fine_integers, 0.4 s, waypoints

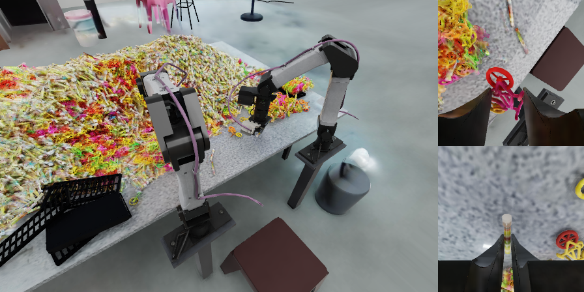R 220 -154 32, -6 9 -99, 94 34 -3, 8. L 243 199 160, -3 -49 -87, -76 -56 34, 37. Camera -263 416 686, 57 -40 -72, -57 -82 0
21977,-15391,3178,-17489,-24854,-580,751,24293,19887,15984,24042,-11203,2621,3710

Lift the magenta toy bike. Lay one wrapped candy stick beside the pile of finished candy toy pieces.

22754,-15509,2368,-17464,-25026,-718,128,26605,10747,21763,23040,-3988,124,3118
